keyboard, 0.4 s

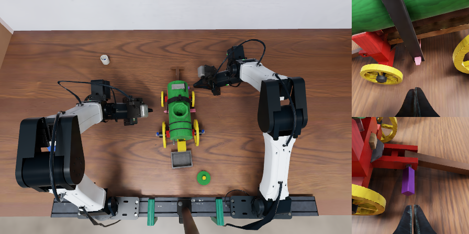R 82 752 404, -86 50 2, -1 -4 100, 0. L -103 715 280, 83 51 22, 7 29 -95, 0. Camera 794, 0 94 34, 100 0 0

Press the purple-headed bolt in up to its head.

R> a7 f3
